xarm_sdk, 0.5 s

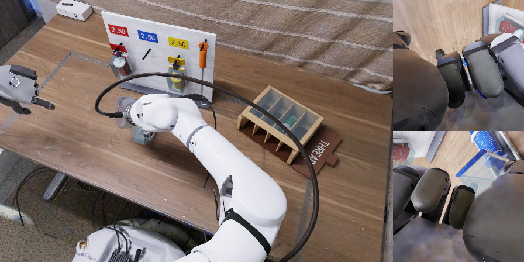R 551 23 88, 43 -12 -89, -20 -98 4, 48, tips -17 -138 238, -16 -194 238, 4 -138 136, 28 -137 128, 37 -151 114. L 446 289 184, 28 20 -94, 57 -82 0, 42, tips -58 143 222, -55 192 223, -24 140 125, -1 144 121, 16 150 113. Camera 84 -330 901, 52 18 -84, 33 -94 0
right.set_servo_cartesian([550.6, 22.7, 88.3, 177.4, -26.6, -10.2])
right.set_gripper_position(430)
right.move_thumb(-16.9, -138.2, 237.7)
right.move_index(-15.9, -194.1, 238.1)
right.move_middle(3.6, -138.4, 135.8)
right.move_ring(28.3, -136.7, 127.7)
right.move_little(36.5, -150.9, 113.9)
left.set_servo_cartesian([445.7, 289.4, 184.1, -180.0, -20.1, 34.9])
left.set_gripper_position(375)
left.move_thumb(-58.0, 142.6, 222.4)
left.move_index(-55.0, 191.9, 223.1)
left.move_middle(-24.3, 140.5, 124.7)
left.move_ring(-0.7, 144.2, 121.2)
left.move_little(16.1, 150.3, 113.3)

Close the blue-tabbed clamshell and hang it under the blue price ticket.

right.set_servo_cartesian([602.7, 16.8, 69.2, 172.6, -20.1, -5.8])
right.set_gripper_position(350)
right.move_thumb(-17.1, -137.7, 237.8)
right.move_index(-15.8, -193.7, 238.1)
right.move_middle(3.6, -138.4, 135.9)
left.set_servo_cartesian([445.7, 289.4, 184.0, -180.0, -20.1, 34.9])
left.set_gripper_position(397)
left.move_thumb(-57.6, 143.4, 222.2)
left.move_index(-54.8, 191.5, 223.0)
left.move_little(16.1, 150.4, 113.2)
